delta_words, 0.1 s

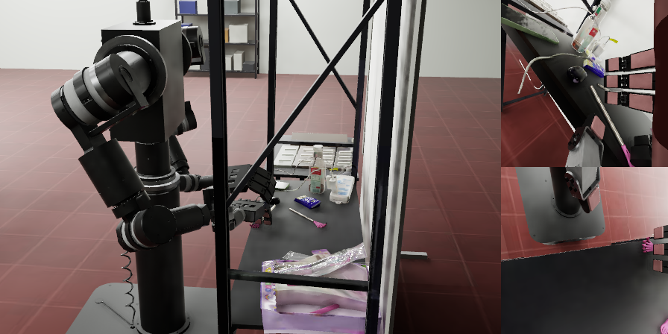R -54 908 1778, -59 46 66, 80 46 39, 117, tips -37 85 166, 67 208 225, 65 236 200, 61 255 168. L 35 888 2017, 33 59 -74, -92 36 -13, 49, tips -24 -98 156, -29 -148 163, -34 -168 138, -33 -186 110. Camera 925, 0 34 94, 100 0 0

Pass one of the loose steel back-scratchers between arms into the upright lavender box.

R right 0 tipaway 0 open 1t500500500i500500500m499500500r500500500 L right 17 up 11 away 1 cw 5 tipleft 3 close 7t500500499i498506495m498506496r498506496
